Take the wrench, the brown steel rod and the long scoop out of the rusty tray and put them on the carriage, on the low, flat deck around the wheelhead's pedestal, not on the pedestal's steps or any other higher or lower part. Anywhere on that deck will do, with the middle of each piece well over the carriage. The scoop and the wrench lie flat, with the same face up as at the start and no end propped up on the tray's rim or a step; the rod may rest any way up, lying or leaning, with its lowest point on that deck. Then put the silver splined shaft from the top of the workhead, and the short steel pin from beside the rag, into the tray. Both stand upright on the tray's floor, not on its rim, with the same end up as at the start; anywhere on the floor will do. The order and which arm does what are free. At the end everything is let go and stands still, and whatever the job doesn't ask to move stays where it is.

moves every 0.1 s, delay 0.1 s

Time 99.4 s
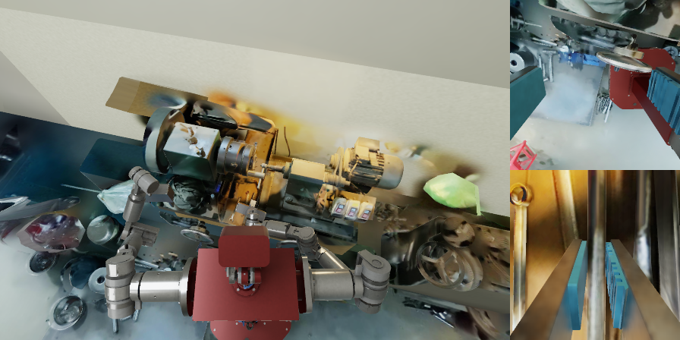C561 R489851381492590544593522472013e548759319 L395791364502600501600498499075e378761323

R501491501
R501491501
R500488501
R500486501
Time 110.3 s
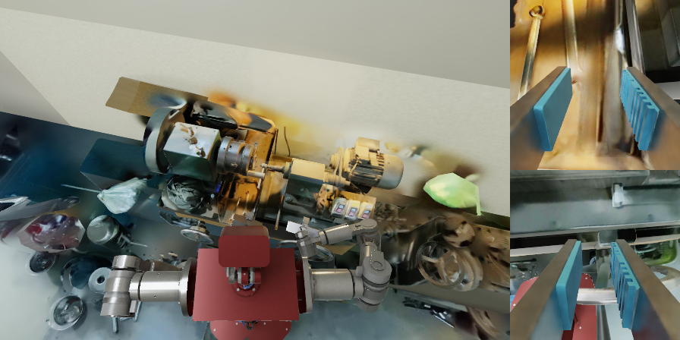C561 R559833351521591536594491467020e606757326 L489846370503579562595518473035e431780292

L501508500
L500505500
L500503500
L500503501
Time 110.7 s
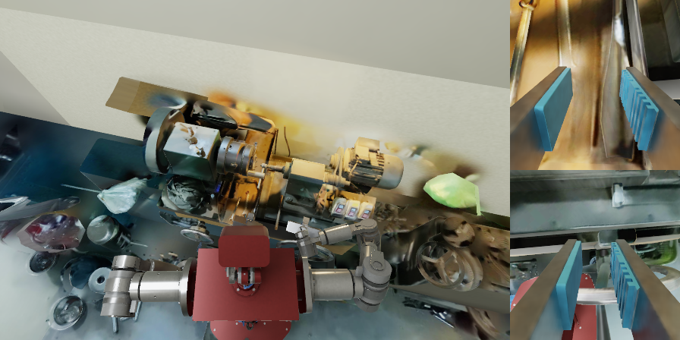C561 R559833351521591536594491467020e606757326 L489849370503578562594518473034e431780293

L500504500
L500503500
L500503500
L500504500
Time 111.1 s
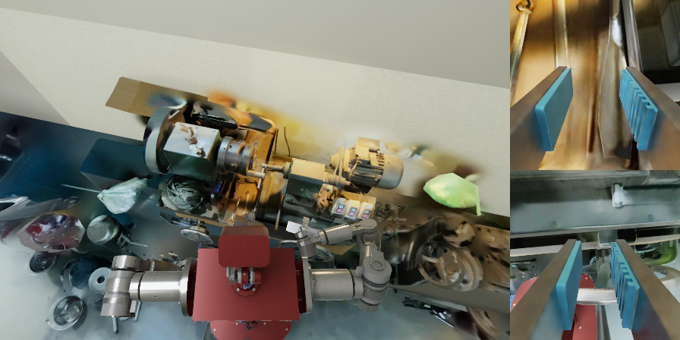C561 R559833351521591536594491467020e606757326 L490849371504578563595518473034e431780293

L496503500
L492504499
L492501500
L491502500e498504490
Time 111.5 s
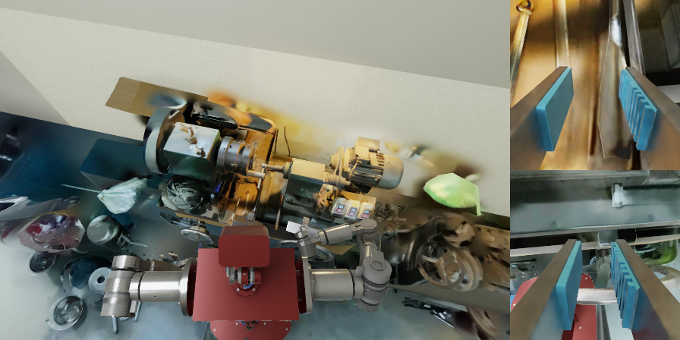C561 R559833351521591536594491467020e606757326 L490849371505578563595516473033e430780293

L491502501e499503489
L491502501
L491502501
L491502501
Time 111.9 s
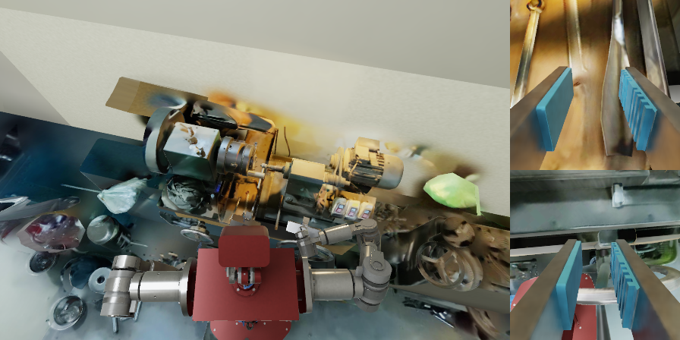C561 R559833351521591536594491467020e606757326 L487849372505578563595516473033e429782291

L491501501
L490502501
L494496500
L497490499e502501493
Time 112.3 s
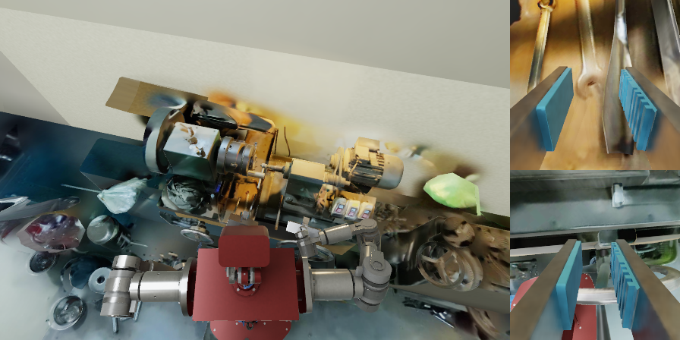C561 R559833351521591536594491467020e606757326 L483849372504578562595517473033e426783290

L499490499e503501493
L505492499498500494500
L511492498496502490500
L509494498497502491500
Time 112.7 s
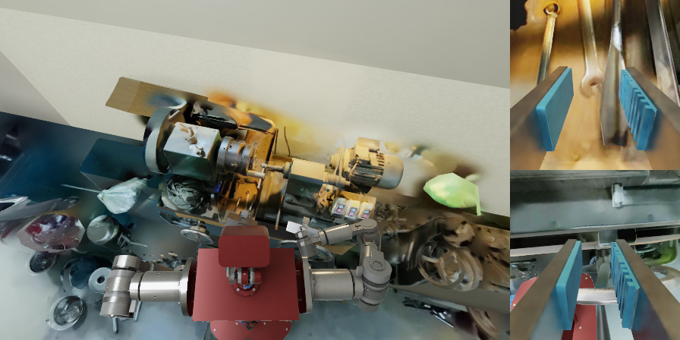C561 R559833351521591536594491467020e606757326 L484845372508579561595512472033e426783288

L504498499499500495500
L502500500499500498500
L503499500499501498500
L502498500
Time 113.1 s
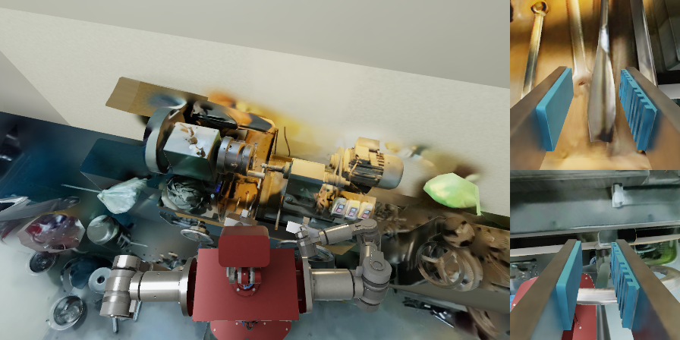C561 R559833351521591536594491467020e606757326 L486845371515580558595504470033e424784287

L502499500499500498500
L502499500
L502499500500501498500
L502499499500501498500
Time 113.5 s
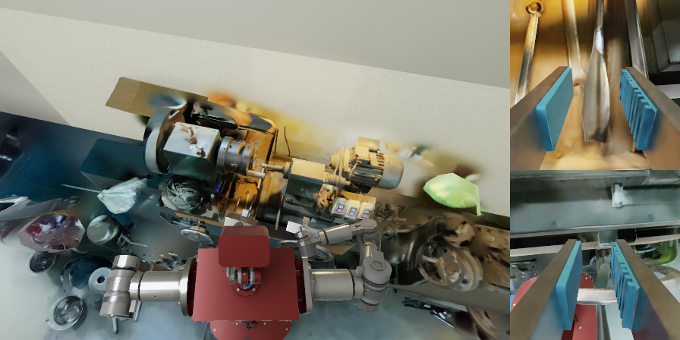C561 R559833351521591536594491467020e606757326 L487844371517580557595501470033e424784287

L502499499499500498500
L502499500
L502499500499501498500
Le494501504
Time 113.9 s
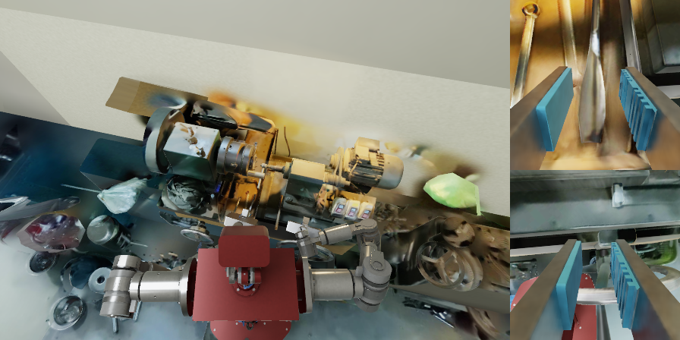C561 R559833351521591536594491467020e606757326 L488843371520580557595498469033e423784287

hold
hold
hold
hold
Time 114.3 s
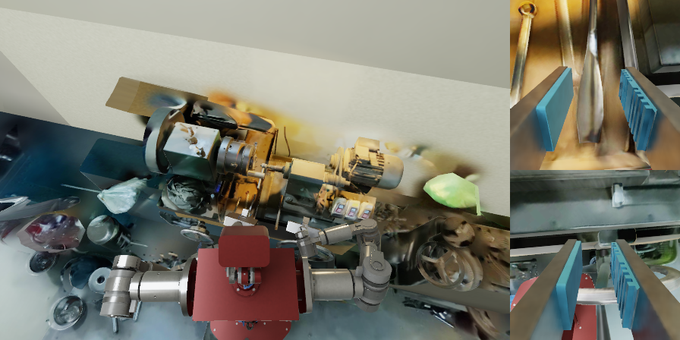C561 R559833351521591536594491467020e606757326 L488843371521580556595497469033e422785288

L499504501
L498509503501501500500
L499511503
L499511501
L499510500
